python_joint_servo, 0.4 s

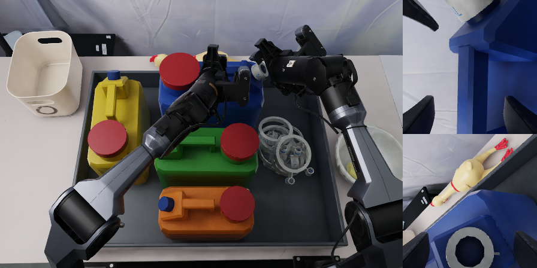R joints 13 103 -100 12 54 49, 463 -151 305, 60 29 -75, -44 -66 -61, 75. L joints -42 113 -103 30 33 41, 462 -43 297, 79 -33 -51, -54 0 -84, 61. Camera 2 23 920, 42 -2 -91, -2 -100 1
right.servo_j([0.230, 1.790, -1.754, 0.214, 0.947, 0.856])
right.gripper.move(0.075)
left.servo_j([-0.729, 1.968, -1.802, 0.527, 0.582, 0.711])
left.gripper.move(0.061)

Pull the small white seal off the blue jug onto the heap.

right.servo_j([0.238, 1.806, -1.759, 0.219, 0.950, 0.848])
right.gripper.move(0.076)
left.servo_j([-0.727, 1.984, -1.815, 0.525, 0.581, 0.727])
left.gripper.move(0.062)
